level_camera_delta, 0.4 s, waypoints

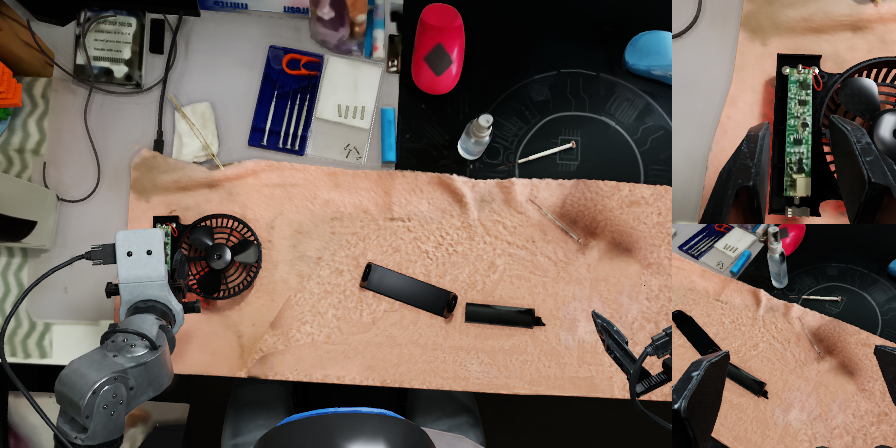R 284 781 68, -38 58 72, 90 5 43, 82. L -194 932 124, -4 75 66, 100 0 7, 30. Camera 980, 0 98 17, 100 0 0

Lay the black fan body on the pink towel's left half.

R500500500 L501512503501499500514
